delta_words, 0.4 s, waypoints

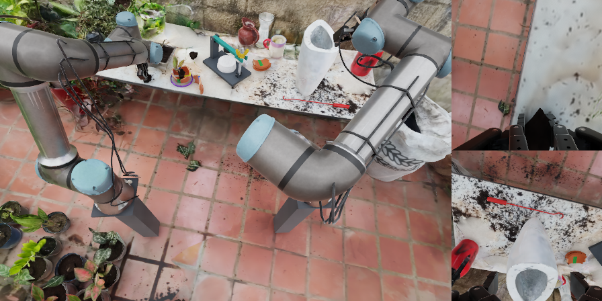R 435 556 746, 1 87 49, -100 4 -5, 88. L -379 904 924, 0 100 0, -4 0 100, 28. Camera 947, 2 87 49, 100 -2 0

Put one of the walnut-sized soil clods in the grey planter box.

L left 1 up 49 away 16 ccw 1 close 28
